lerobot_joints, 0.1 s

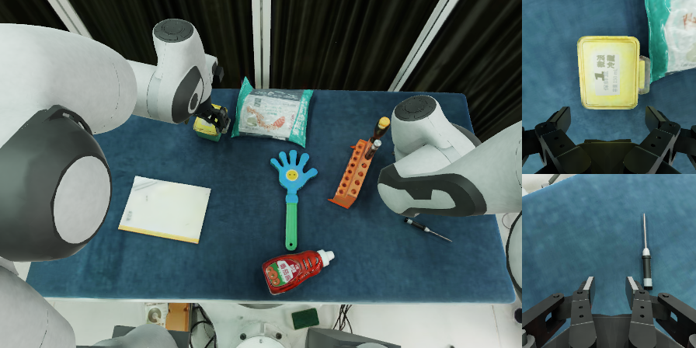R joints -13 15 5 -141 -44 140 98, 417 -372 57, -17 -41 -90, -92 39 0, 36. L joints 3 22 -8 -125 6 146 -42, 559 194 82, 0 0 -100, -23 -97 0, 85. Camera 118 8 866, 37 3 -93, 8 -100 0
{"right_j1.pos": -13.3, "right_j2.pos": 14.5, "right_j3.pos": 5.1, "right_j4.pos": -141.5, "right_j5.pos": -43.9, "right_j6.pos": 140.4, "right_j7.pos": 97.6, "right_grip.pos": 42, "left_j1.pos": 2.9, "left_j2.pos": 22.1, "left_j3.pos": -8.2, "left_j4.pos": -124.7, "left_j5.pos": 5.9, "left_j6.pos": 146.5, "left_j7.pos": -41.8, "left_grip.pos": 100}

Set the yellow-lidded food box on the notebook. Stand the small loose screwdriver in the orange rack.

{"right_j1.pos": -11.5, "right_j2.pos": 10.5, "right_j3.pos": 6.1, "right_j4.pos": -148.0, "right_j5.pos": -46.6, "right_j6.pos": 138.2, "right_j7.pos": 103.4, "right_grip.pos": 43, "left_j1.pos": 2.3, "left_j2.pos": 24.6, "left_j3.pos": -7.7, "left_j4.pos": -124.4, "left_j5.pos": 6.5, "left_j6.pos": 148.6, "left_j7.pos": -42.8, "left_grip.pos": 100}
